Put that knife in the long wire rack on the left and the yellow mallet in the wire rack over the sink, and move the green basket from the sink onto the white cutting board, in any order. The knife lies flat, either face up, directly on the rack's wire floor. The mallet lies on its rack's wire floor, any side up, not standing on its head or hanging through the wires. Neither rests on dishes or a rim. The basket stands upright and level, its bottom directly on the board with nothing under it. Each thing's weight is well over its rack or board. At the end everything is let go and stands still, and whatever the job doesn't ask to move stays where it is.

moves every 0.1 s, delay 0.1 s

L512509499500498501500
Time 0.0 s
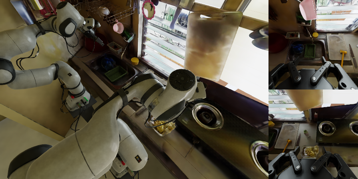C553 R564640332534588533569500428089e443595242 L432636470535587535569501427089e334596355

L524518499500497502500
L535526498500495502500
L531522498500496502500
L533523498500496502500
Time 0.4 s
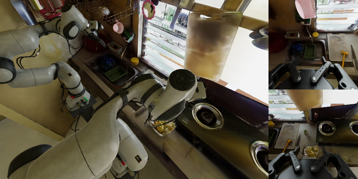C553 R564640332534588533569500428089e443595242 L437641470532587536570503429089e336594356

L535523498500495501500
L539525497500495501500
L531520497499496501500
L532521496499496501500
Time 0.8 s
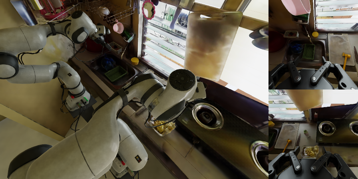C553 R564640332534588533569500428089e443595242 L446648469528588538573506432089e342587359

L535522497499496500500
L540524496499496500500
L531519497499497500500
L532521497499497501500
